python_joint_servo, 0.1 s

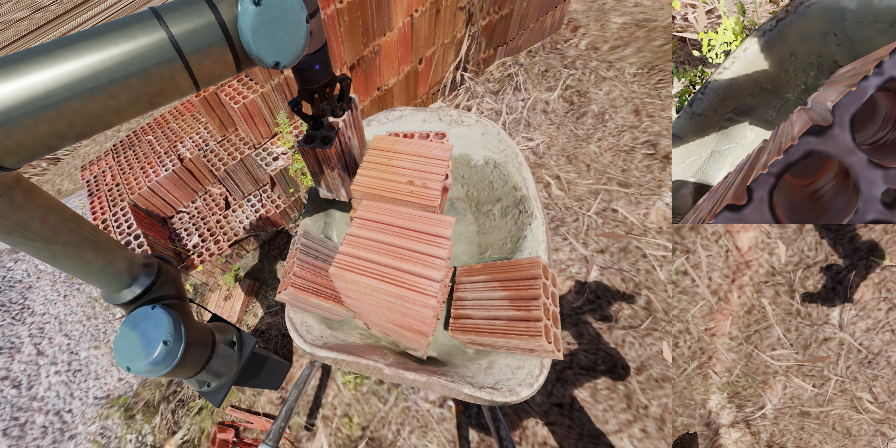R joints 45 -126 110 -96 -70 -40, 383 -558 806, 49 2 -87, -1 100 1, 88. L joints 62 -85 90 -97 -89 100, 539 371 676, 4 1 -100, 79 -61 3, 32. Camera 119 46 1041, 41 42 -81, 45 -87 -22
right.servo_j([0.794, -2.201, 1.925, -1.675, -1.215, -0.707])
right.gripper.move(0.088)
left.servo_j([1.083, -1.480, 1.570, -1.695, -1.549, 1.746])
left.gripper.move(0.032)

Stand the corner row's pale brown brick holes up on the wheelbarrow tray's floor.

left.servo_j([1.083, -1.472, 1.588, -1.719, -1.550, 1.745])
left.gripper.move(0.022)
